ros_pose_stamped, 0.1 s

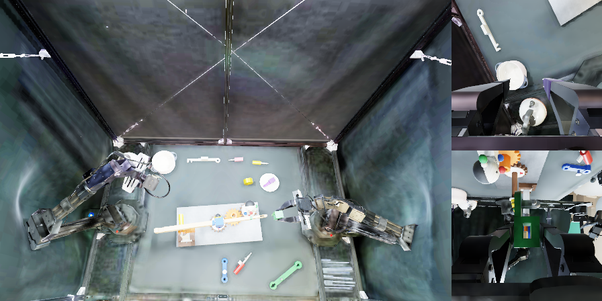R -5 -222 223, -14 87 -47, -99 -16 0, 28. L 141 317 265, 24 -25 -94, -85 41 -33, 43. Camera -232 12 1256, 45 -1 -90, 1 -100 2
right_pose: {position: {x: -0.0047, y: -0.2222, z: 0.2233}, orientation: {x: -0.652, y: 0.556, z: 0.390, w: 0.336}}
right_gripper: {position: 0.0275}
left_pose: {position: {x: 0.1406, y: 0.3166, z: 0.2652}, orientation: {x: -0.517, y: 0.838, z: -0.170, w: 0.038}}
left_gripper: {position: 0.0434}

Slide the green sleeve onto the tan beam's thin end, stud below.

right_pose: {position: {x: -0.0038, y: -0.2130, z: 0.2274}, orientation: {x: -0.648, y: 0.559, z: 0.393, w: 0.336}}
right_gripper: {position: 0.0000}
left_pose: {position: {x: 0.1406, y: 0.3165, z: 0.2655}, orientation: {x: -0.517, y: 0.838, z: -0.171, w: 0.038}}
left_gripper: {position: 0.0444}
